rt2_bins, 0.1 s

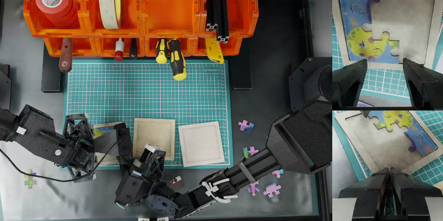R -164 76 18, 52 67 -53, 85 -45 26, 0. L -131 166 29, 11 3 -99, -99 -13 -11, 38. Camera -186 -10 790, 19 -3 -98, -2 -100 3

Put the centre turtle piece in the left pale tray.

0 128 128 128 128 128 128 255 123 138 129 128 130 126 71
